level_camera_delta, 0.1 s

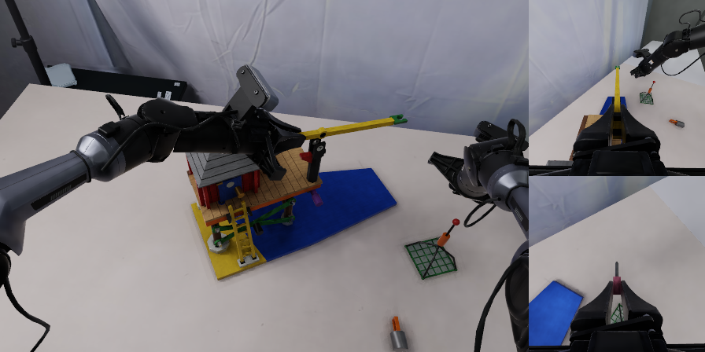R 384 618 448, 31 86 40, 76 2 -65, 12. L 47 469 440, 83 43 34, 38 0 -93, 9. Camera 734, 0 79 61, 100 0 0

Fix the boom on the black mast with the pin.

R463485481496484511488 L500500500500500500491
